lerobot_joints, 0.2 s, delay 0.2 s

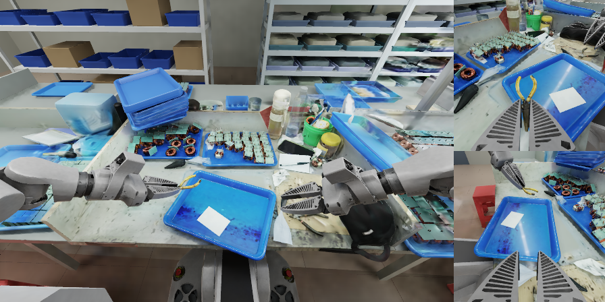R joints -107 -65 23 -129 30 -26 56, 209 -150 97, 21 72 -66, 96 -26 2, 35. L joints 113 60 -29 -131 -38 35 -39, 267 204 89, 46 -61 -65, -80 -60 0, 15. Base. Camera -109 27 580, 75 1 -66, 1 -100 0
{"right_j1.pos": -107.4, "right_j2.pos": -64.9, "right_j3.pos": 23.4, "right_j4.pos": -129.5, "right_j5.pos": 30.2, "right_j6.pos": -25.6, "right_j7.pos": 55.8, "right_grip.pos": 29, "left_j1.pos": 112.8, "left_j2.pos": 59.7, "left_j3.pos": -29.2, "left_j4.pos": -130.7, "left_j5.pos": -37.9, "left_j6.pos": 34.8, "left_j7.pos": -38.9, "left_grip.pos": 13, "forward.pos": 0.0, "left.pos": 0.0, "turn_left.pos": 0.0}

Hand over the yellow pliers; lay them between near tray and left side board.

{"right_j1.pos": -118.8, "right_j2.pos": -56.5, "right_j3.pos": 32.2, "right_j4.pos": -132.4, "right_j5.pos": 26.6, "right_j6.pos": -26.0, "right_j7.pos": 54.8, "right_grip.pos": 30, "left_j1.pos": 116.3, "left_j2.pos": 49.6, "left_j3.pos": -33.6, "left_j4.pos": -134.7, "left_j5.pos": -37.6, "left_j6.pos": 41.6, "left_j7.pos": -30.3, "left_grip.pos": 0, "forward.pos": 0.0, "left.pos": 0.0, "turn_left.pos": 0.0}
